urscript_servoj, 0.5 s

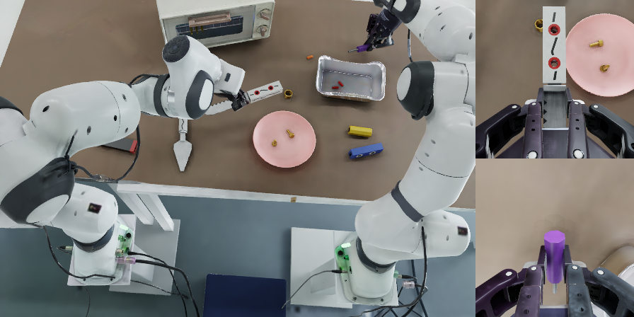R joints -5 32 -1 -87 13 115 59, 680 -416 38, -7 21 -97, -94 -35 -1, 20. L joints -13 -14 -38 -143 -43 156 54, 378 7 131, 20 -44 -88, -91 -40 -1, 30. Camera -223 -1 1111, 38 1 -92, 7 -100 2
servoj([-0.0815, 0.5670, -0.0174, -1.5201, 0.2191, 2.0003, 1.0253]) # right
rq_move(198) # right
servoj([-0.2276, -0.2431, -0.6708, -2.4917, -0.7557, 2.7232, 0.9382]) # left
rq_move(169) # left

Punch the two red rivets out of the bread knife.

servoj([-0.0766, 0.6143, -0.0204, -1.4997, 0.2130, 2.0167, 1.0294]) # right
rq_move(255) # right
rq_move(255) # left
